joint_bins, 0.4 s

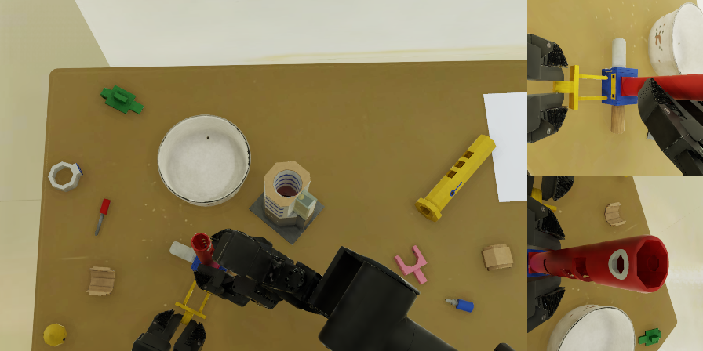R joints -5 -26 45 -128 -11 62 11, 317 56 107, 36 61 -71, 86 -51 -1, 28. L joints 18 57 -50 -126 37 15 32, 222 110 38, 61 -35 -71, -49 -87 0, 14. Camera 154 -16 1156, 27 -3 -96, -10 -100 0

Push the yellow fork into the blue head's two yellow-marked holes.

128 128 128 128 128 128 128 0 127 127 128 128 128 129 128 0
